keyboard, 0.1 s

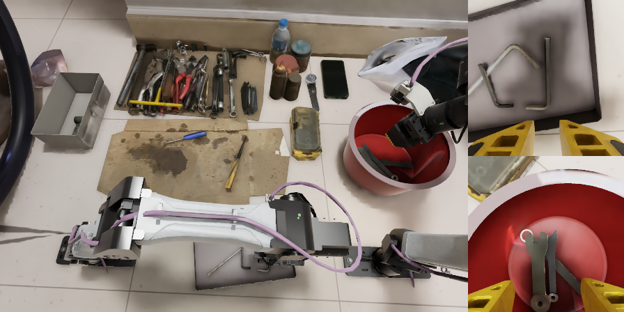R 379 547 348, -26 91 33, 78 0 62, 49. L 74 638 84, -1 100 0, 100 1 -9, 18. Camera 722, -2 89 46, 100 2 0

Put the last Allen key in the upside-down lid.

-
